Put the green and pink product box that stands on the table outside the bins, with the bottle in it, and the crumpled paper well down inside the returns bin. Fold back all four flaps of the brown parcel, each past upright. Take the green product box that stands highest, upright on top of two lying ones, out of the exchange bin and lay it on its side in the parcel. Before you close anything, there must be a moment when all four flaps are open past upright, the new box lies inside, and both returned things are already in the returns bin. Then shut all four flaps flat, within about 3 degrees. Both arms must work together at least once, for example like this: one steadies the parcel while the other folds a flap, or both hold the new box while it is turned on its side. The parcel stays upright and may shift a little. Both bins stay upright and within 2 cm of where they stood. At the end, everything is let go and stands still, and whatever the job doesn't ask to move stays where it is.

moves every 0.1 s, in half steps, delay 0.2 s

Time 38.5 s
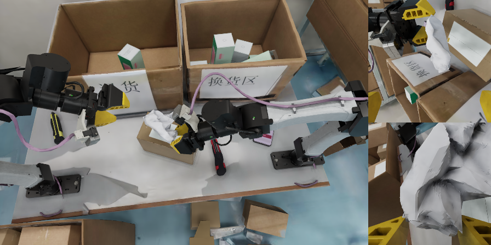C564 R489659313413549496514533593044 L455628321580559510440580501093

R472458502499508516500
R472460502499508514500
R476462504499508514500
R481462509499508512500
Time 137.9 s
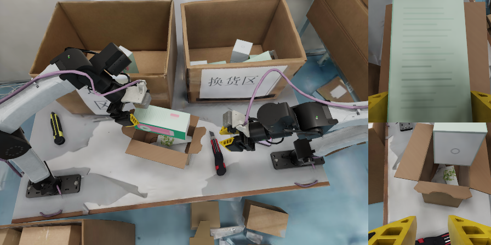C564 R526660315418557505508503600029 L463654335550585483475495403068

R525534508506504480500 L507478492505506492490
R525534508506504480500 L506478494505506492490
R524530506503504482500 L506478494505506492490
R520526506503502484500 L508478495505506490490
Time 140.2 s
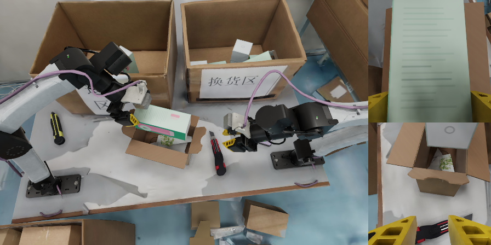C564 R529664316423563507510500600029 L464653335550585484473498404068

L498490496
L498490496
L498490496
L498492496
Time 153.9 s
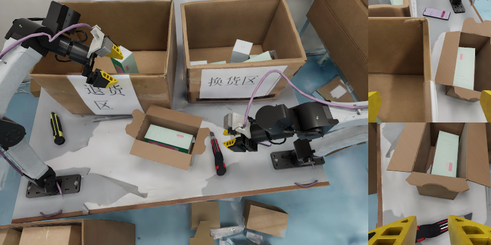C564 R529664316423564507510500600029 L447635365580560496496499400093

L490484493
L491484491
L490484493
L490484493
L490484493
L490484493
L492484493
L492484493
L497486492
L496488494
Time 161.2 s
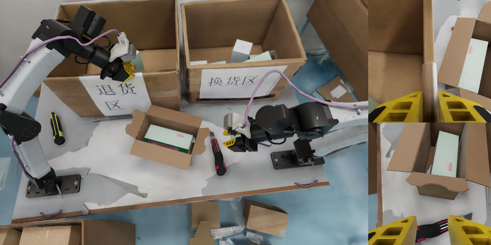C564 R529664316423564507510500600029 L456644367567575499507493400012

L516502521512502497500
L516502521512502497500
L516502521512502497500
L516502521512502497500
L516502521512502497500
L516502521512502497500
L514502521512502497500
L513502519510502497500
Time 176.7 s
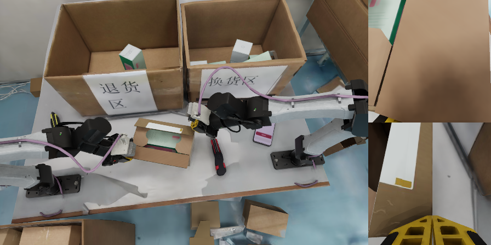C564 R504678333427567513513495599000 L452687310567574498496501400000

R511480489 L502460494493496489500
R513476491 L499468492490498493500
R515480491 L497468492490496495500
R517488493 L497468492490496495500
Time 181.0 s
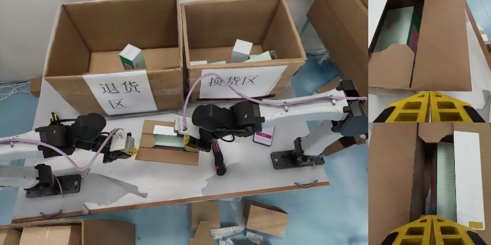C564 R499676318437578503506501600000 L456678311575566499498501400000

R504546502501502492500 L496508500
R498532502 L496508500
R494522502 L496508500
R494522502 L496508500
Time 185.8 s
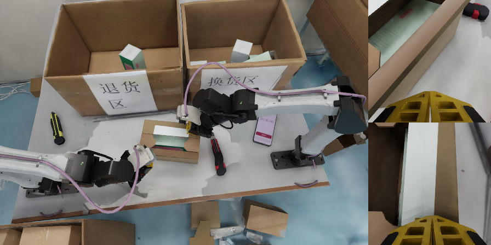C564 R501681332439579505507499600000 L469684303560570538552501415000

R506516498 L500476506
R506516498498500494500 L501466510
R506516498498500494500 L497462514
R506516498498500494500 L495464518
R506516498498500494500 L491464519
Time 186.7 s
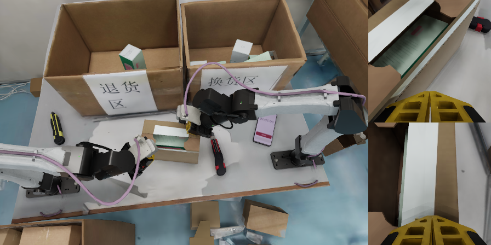C564 R501681332439579505507499600000 L471676308560569541554503416000

R506514498 L495476534494506504500
R506514498 L495486534491506507500
R506514498 L498500530489508509500
R506514498 L500516526487508513500
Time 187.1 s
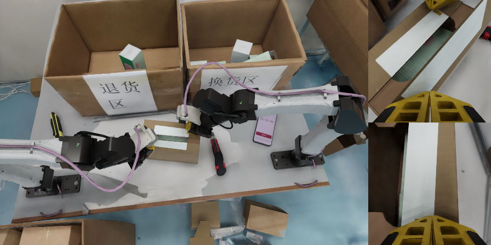C564 R501681332439579505507499600000 L471671315559569541555503417000

R506514498 L498536520487510517500
R506514498 L497542514487510519500
R506514498 L498540502489510515500
R506514498 L498536494489508511500
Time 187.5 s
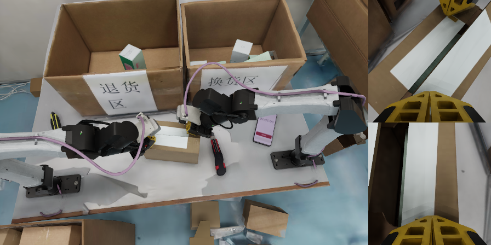C564 R501681332439579505507499600000 L472672322556573539555502417000

R506514498 L497524490491508507500
R506514498 L497524492492506505500
R506514498 L494526494492504505500
R506514498 L494530494491504507500
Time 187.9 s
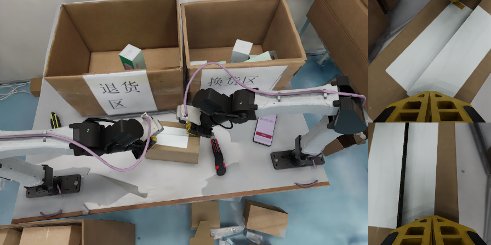C564 R501681332439579505507499600000 L472676323553577536554503416000

R506514498 L494532494492504505500
R506514498 L494530496492504503500
R506510498 L494526496494504504500
R506504498 L492526493494504506500
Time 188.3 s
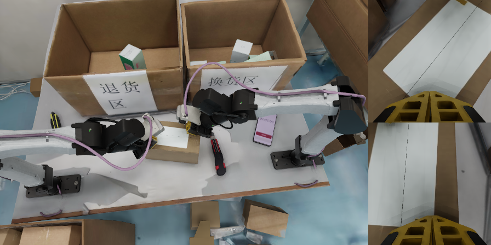C564 R501681332439579505507499600000 L472678323552578535554502416000

R506504498 L491526491494504506500
R506504498 L491526491494504506500
R506504498 L491526491494504506500
R508504499 L491526491493504508500
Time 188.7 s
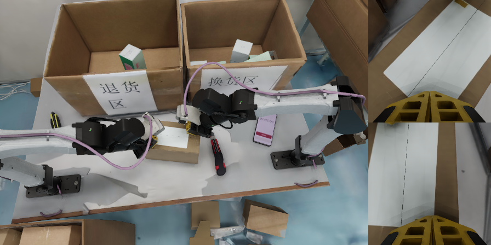C564 R500681332439579504507500600000 L473678323553577536554502416000

R506504498 L491526491493504508500
R506504498 L491526491493504508500
R508504499 L491526491493504508500
R506504498 L491526491493504508500
R506504498 L491526491493504508500
R506504498 L490524493493504508500
R506504498 L488524493495502508500
R508504499 L488524493495502508500
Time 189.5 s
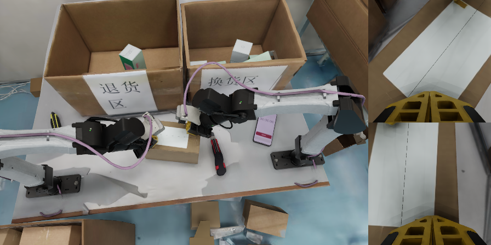C564 R500681332439579504507500600000 L473678323553577535553501415000

R506504498 L488524493495502508500
R506504498 L488524493495502508500
R506504498 L488524493495502508500
R506504498 L488506493495502508500
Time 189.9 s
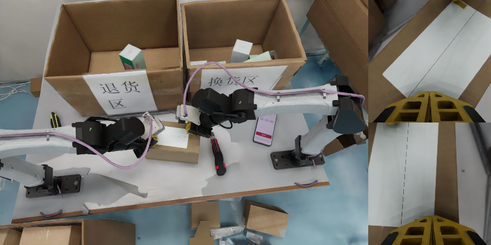C564 R500681332439579504507500600000 L473678324554577534553501415000

R506504498 L489488491495502508500
R506486498 L488470493495502508500
R506466498 L490454493497502508500
R506448498 L496436496
R506432498 L502424500
R500412500501500508514 L494416498502500496509
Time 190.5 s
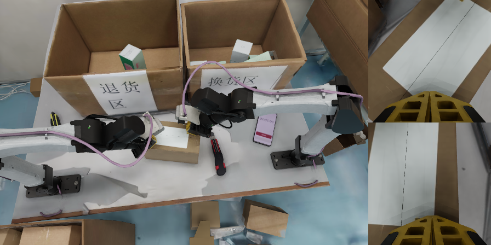C564 R501681332442582504507500600000 L472676322550580532552501415000

R494396502501500514506 L485414493500500496509
R508386501503500516519 L457416483500500498532
R528382500503500514514 L434410475502500496528
R550386498503500514540 L416408468503498492540
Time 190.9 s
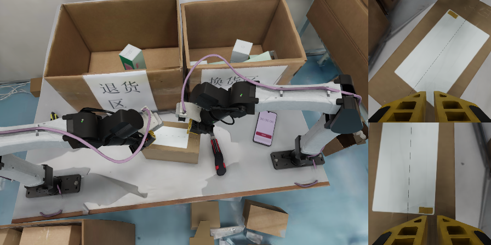C564 R503675332446584503507501600010 L471668322549581531552501414013

R562384497503500518537 L420408468503498490530
R562386497504500522523 L428426472503498492518
R540404497504498522500 L451454482
R532420496504498520537 L459462485502496496531
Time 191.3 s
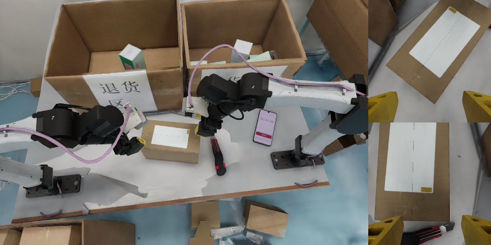C564 R510666331449586502507502600056 L461658319550581531551501414062

R526432496505498518536 L463462487502496494530
R526430498505498518519 L463456487503496492517
R524426498504498520500 L465454489505496490500
R520428500504498520500 L469458490505496492500
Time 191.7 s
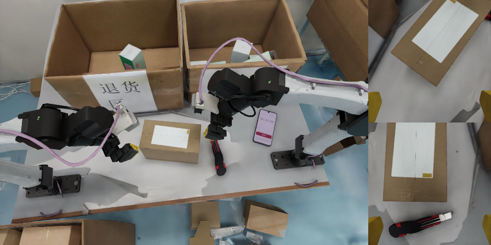C564 R516662331449586502507502600094 L455656317549582530551501414093

R516430499504498522500 L473462492505496492500
R514428499506500523500 L474462494505496492500
R514426499506500525500 L474460496505494490500
R514426499506500525500 L474456494505494488500
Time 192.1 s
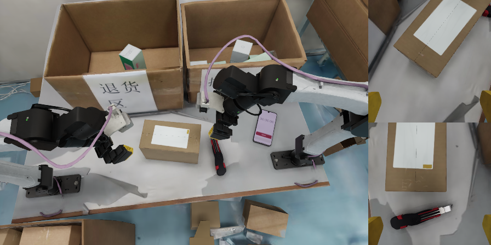C564 R520660331450586502507502600094 L452654315548582530550501414093

R508430501506498525500 L480458496505496488500
R502434500506498525500 L484462499505496488500
R498438502506500523500 L488466499505496490500
R496438502506500523500 L490466499505496490500
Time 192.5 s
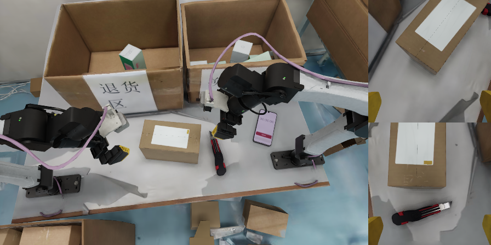C564 R522659330449586502507502600094 L450653314548582530551501414093

R496438502506500525500 L492466501505496490500
R494438502506500525500 L492466501505496488500
R494438502506500525500 L494464502507496488500
R494438502506500525500 L494464502507496488500
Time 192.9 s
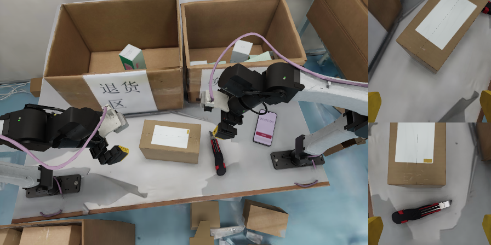C564 R523659330450587501507502600094 L449653314548583530551501414093

R494436502506500525500 L494464502505496488500
R494438502506500525500 L494464502505496488500
R494438502506500525500 L494464502505496488500
R494436502506500525500 L494464502505496488500
R494436502506500525500 L494464502505496488500
R494436502506500525500 L494464502505496488500
R492436501506500525500 L494466502505496488500
R492436501506500527500 L498472500505496490500
R494442502506500525500 L500484500502498494500
R492452501504500520500 L502494500
R492458501505500518500 L502496502
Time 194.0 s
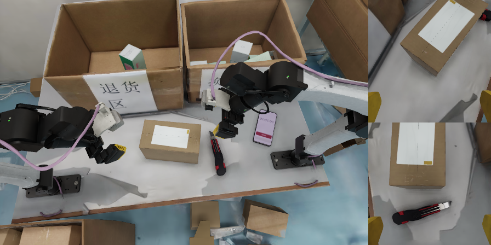C564 R523657330448585502507502600094 L448649314551580532552501415093

R490460503505500518500 L502496502
R490460501505500518500 L502496502
R490460503505500518500 L502496502
R490460503505500518500 L502496502
R490460501505500518500 L502496500
R490460503505500518500 L502496500
R490460503505500518500 L502496502
R490460501505500518500 L502496500
R490460501505500518500 L502496500
R500500500500500500500 L500500500500500500500
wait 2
R496492500
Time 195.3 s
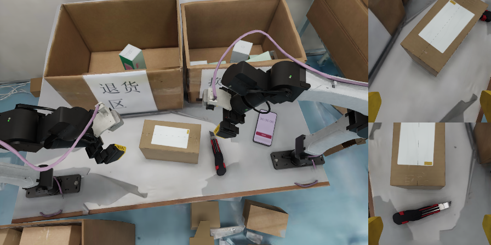C564 R523656330448585502507502600094 L448649314551580532552501415093

R496488500502500506500
R496488502502500506500
R496488502502500506500
R496488500502500506500
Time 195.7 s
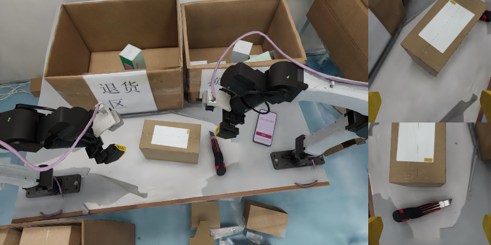C564 R524657330450586502507502600094 L448649314551580532552501415093

R496488502502500506500
R496488502502500506500
R496488500502500506500
R496488500502500506500
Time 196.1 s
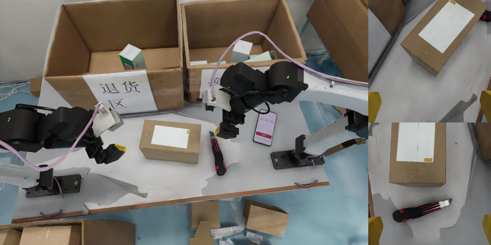C564 R524657330450586502507502600094 L448649314551580532552501415093

R496488502502500506500
R496488502502500506500
R496488502502500506500
R496488500502500506500
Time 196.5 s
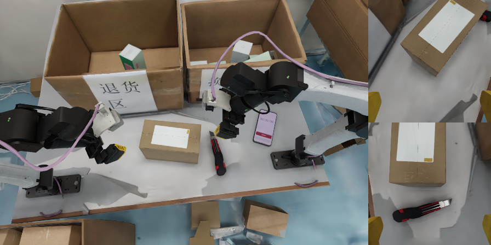C564 R524657330450586502507502600094 L448649314551580532552501415093

done
